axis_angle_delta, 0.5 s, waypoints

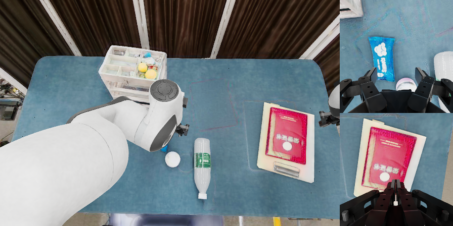R 517 -513 189, 0 0 -100, 7 -100 0, 1. L 467 14 98, -1 -4 -100, -18 -98 5, 67. Camera 237 -5 864, 37 3 -93, 9 -100 0

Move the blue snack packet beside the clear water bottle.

right position: 0.0 0.0 0.0; rotation: 0.83 0.54 -0.12 0.1; gripper: 0.1
left position: 0.4 2.6 -0.7; rotation: 0.97 -0.22 -0.11 2.2; gripper: 7.2
